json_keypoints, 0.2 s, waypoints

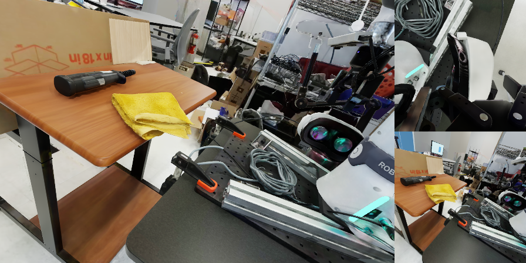R 80 -231 147, -1 17 -99, 28 -95 -16, 88. Camera 235 439 253, 27 -82 -51, -83 -46 30
{"arm": {"points": [81.5, -251.2, 264.8, 65.1, -180.1, 155.3, 95.4, -282.4, 137.7]}}

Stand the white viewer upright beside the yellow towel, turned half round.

{"arm": {"points": [72.3, -261.8, 266.4, 52.7, -191.4, 156.9, 82.9, -293.7, 139.1]}}
